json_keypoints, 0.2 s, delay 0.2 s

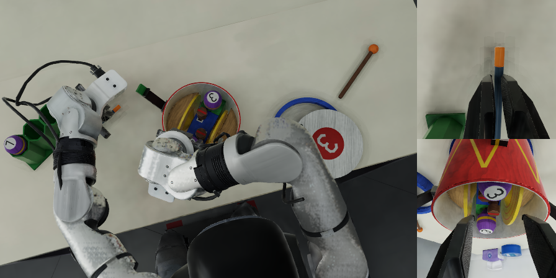R 262 26 156, 35 -26 -90, 55 83 -3, 42. L 382 175 40, 13 -21 -97, -86 -51 0, 6. Camera 86 30 932, 21 -5 -98, -24 -97 0
{"right": {"points": [220.4, 57.4, 264.0, 245.3, -0.2, 157.0, 279.6, 51.6, 155.2]}, "left": {"points": [366.6, 200.5, 156.1, 370.8, 168.2, 39.9, 393.4, 181.7, 39.9]}}

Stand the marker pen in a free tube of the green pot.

{"right": {"points": [220.5, 57.5, 263.9, 245.5, 0.0, 157.0, 279.7, 51.7, 155.2]}, "left": {"points": [367.4, 201.0, 159.4, 375.0, 168.6, 43.7, 392.2, 178.9, 43.7]}}
